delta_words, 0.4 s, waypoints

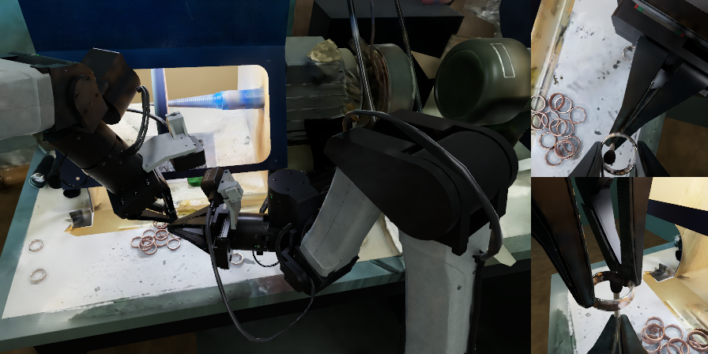R -102 455 368, -99 10 9, 10 10 99, 2. L -114 415 368, 45 88 16, 48 -9 -87, 22. Camera 564, 5 68 73, 100 -7 0

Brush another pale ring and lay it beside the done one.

R right 19 up 4 near 5 tipnear 1 ccw 6 tipleft 1 close 2 L right 2 up 2 near 2 tipnear 1 tipright 1 close 22
